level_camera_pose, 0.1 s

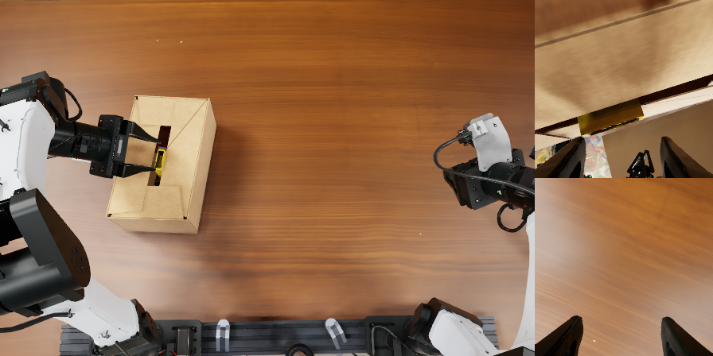R 334 730 244, -19 87 46, 93 1 37, 49. L -204 749 280, 71 70 8, 17 -29 94, 47. Camera 908, 0 95 30, 100 0 0
R584682311481587546593501537049 L449687320571570508517471594047

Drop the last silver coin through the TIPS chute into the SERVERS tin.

R584682311481587546593501537050 L445677319556582509522475594050
